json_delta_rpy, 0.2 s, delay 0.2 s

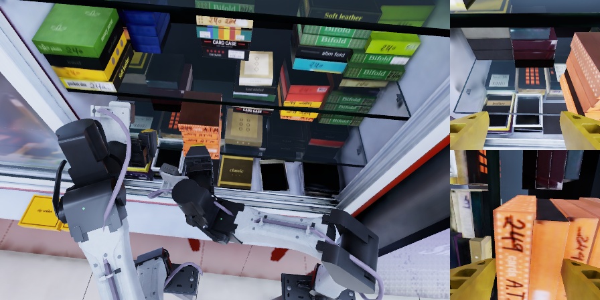R 274 136 271, 99 13 -11, 10 5 99, 56. L 247 275 388, 90 1 -43, 1 -100 0, 60. Camera -94 45 871, 54 4 -84, 8 -100 1

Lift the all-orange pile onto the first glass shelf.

{"right": {"position": {"x": -0.7, "y": 0.9, "z": -12.8}, "rotation": {"roll": -2.6, "pitch": 1.3, "yaw": 0.3}, "grip": 0.83}}
